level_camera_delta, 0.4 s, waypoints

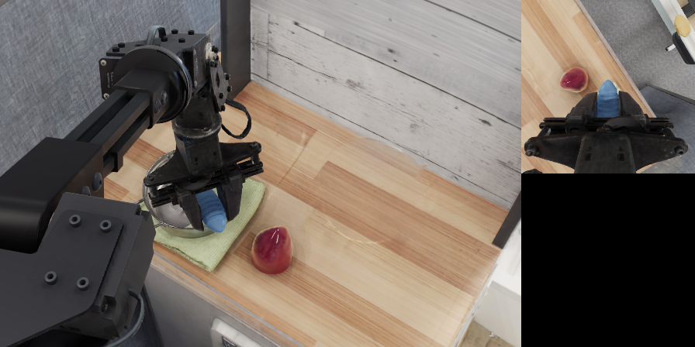R -44 524 325, 8 97 -21, -93 0 -37, 22. Camera 612, 0 82 57, 100 0 0

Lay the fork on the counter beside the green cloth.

R547498473514544498489
